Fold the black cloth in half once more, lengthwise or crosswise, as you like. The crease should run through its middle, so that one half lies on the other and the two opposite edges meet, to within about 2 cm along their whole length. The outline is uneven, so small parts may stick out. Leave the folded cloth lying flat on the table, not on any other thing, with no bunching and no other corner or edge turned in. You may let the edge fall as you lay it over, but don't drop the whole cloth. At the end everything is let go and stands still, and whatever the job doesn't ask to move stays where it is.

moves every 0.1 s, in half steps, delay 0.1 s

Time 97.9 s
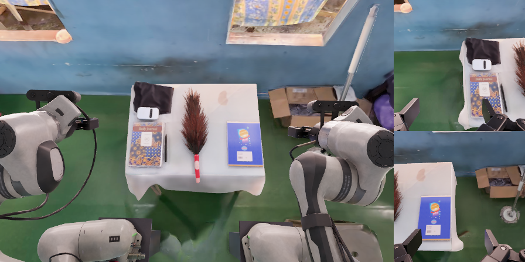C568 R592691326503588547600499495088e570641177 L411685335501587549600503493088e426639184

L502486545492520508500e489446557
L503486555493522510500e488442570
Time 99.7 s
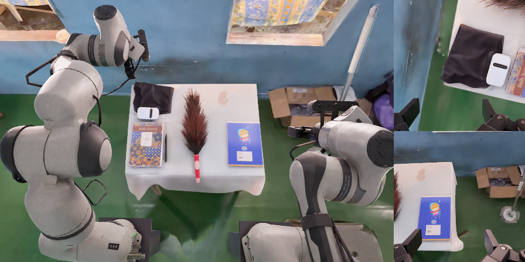C568 R592691326503588547600499495088e570641177 L438738416501600508512508401088e429634295

L542608538490532503500e520574571
L535598528492528502500e519568559
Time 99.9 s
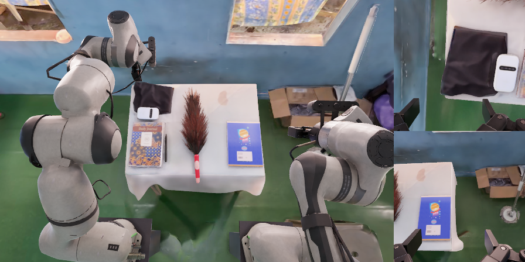C568 R592691326503588547600499495088e570641177 L442750419500600504500504400088e431642303

L528584519494524502500e515560546
L523566514494520500500e512550534
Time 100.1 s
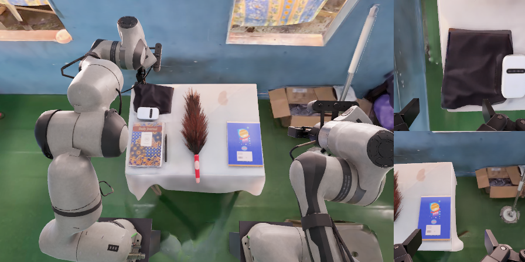C568 R592691326503588547600499495088e570641177 L445760421500600502490502401088e433649308

L517548510496514499500e509538524
L510526506498508499500e506522513
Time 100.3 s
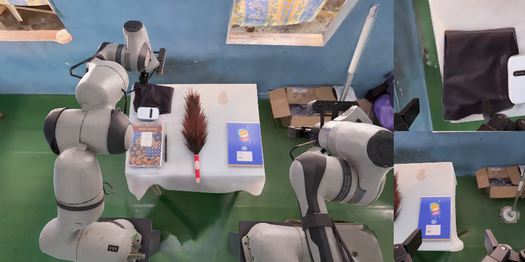C568 R592691326503588547600499495088e570641177 L447766422500600500484500401088e434653311

L504506501e503506503
hold
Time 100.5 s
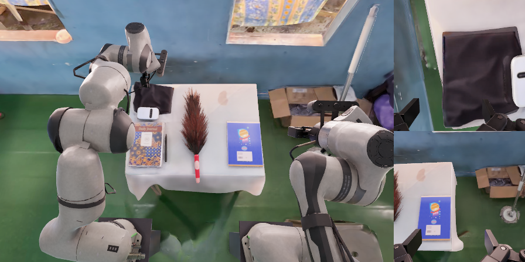C568 R592691326503588547600499495088e570641177 L448767422500600500483500401088e434654312

hold
hold
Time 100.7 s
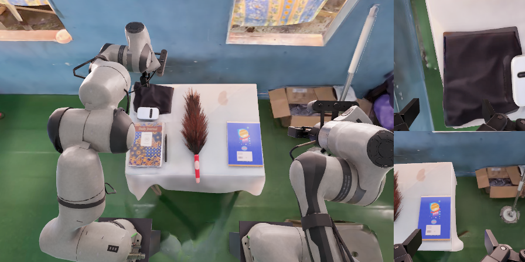C568 R592691326503588547600499495088e570641177 L448767423500600500483500401088e434654311

hold
L506518513500500500474
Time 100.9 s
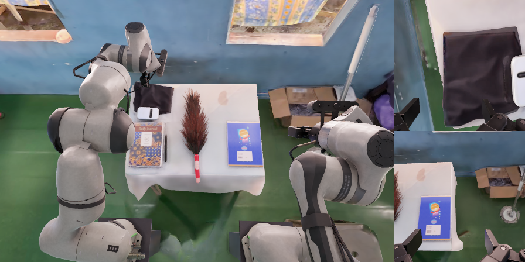C568 R592691326503588547600499495088e570641177 L448767422500600500483500401088e434654312

L511536526500500500474
L514552534500500500460
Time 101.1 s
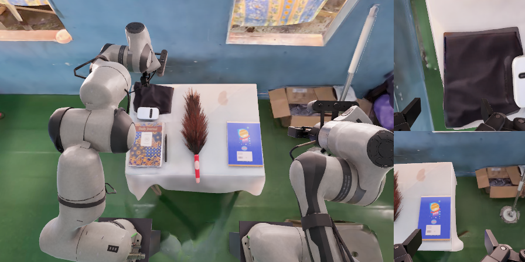C568 R592691326503588547600499495088e570641177 L449770425500600500483500402075e435658313

L512550528500500500461
L507546519500500500471
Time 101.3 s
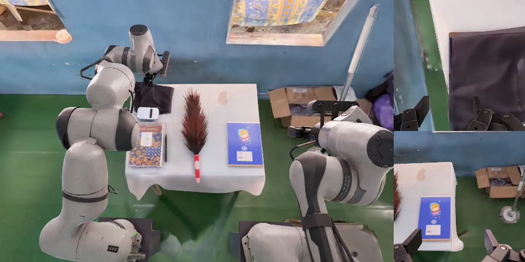C568 R592691326503588547600499495088e570641177 L450776427500600500482500402056e436663316

L504546513500500500481
L502542508500500500490
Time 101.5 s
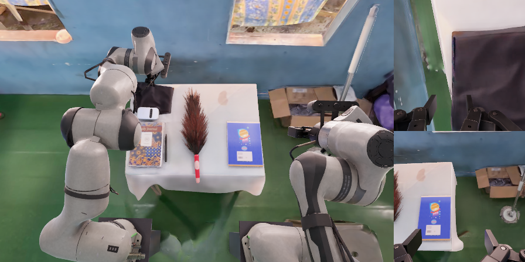C568 R592691326503588547600499495088e570641177 L450781428500600499482499402036e436667318

L502530506
L501514504
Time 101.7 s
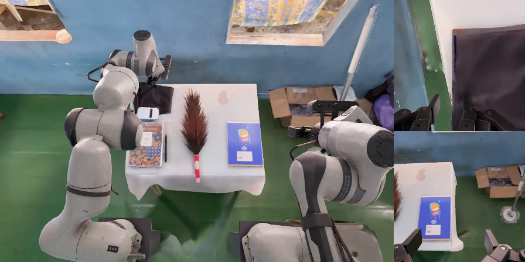C568 R592691326503588547600499495088e570641177 L450784429500600500482500402036e436670319

L501508504
L501506502500500500464
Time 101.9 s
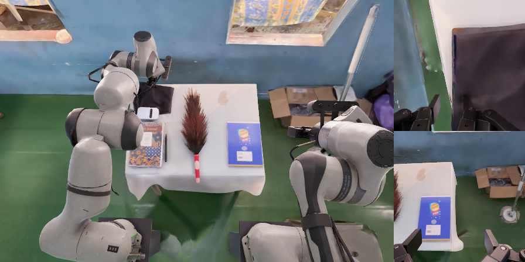C568 R592691326503588547600499495088e570641177 L450785429500600500482500402036e436670319

L501502502500500500464
L501500502500500500467
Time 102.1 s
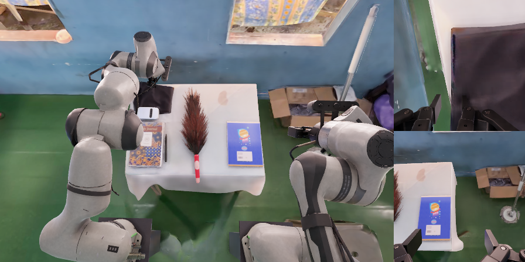C568 R592691326503588547600499495088e570641177 L450785429500600499482499402028e436671319

L501502502500500500477
L500504500500500500487
